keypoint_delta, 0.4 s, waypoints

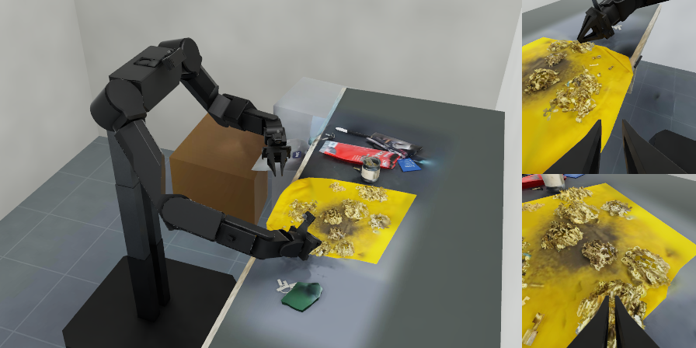R 176 1185 1354, 74 43 51, 57 1 -82, 6. L 61 1127 1654, 7 43 -90, -100 0 -8, 20. Camera 1213, 0 56 83, 100 0 0

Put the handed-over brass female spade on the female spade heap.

R500500499494501509506501491 L500500500495500500504500500
